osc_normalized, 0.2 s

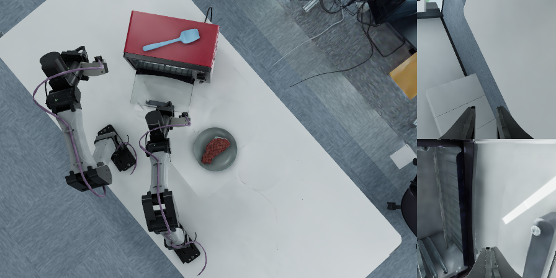R 283 238 96, 57 56 -60, -41 -44 -80, 0. L 149 510 308, 50 64 -58, -38 -44 -81, 15. Camera 286 -36 1358, 3 6 -100, 81 -58 0

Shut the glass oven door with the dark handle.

[-0.034, -0.158, -0.056, -0.037, 0.035, 0.002, 1.00, 0.000, 0.000, 0.000, 0.000, 0.000, 0.000, 0.66]
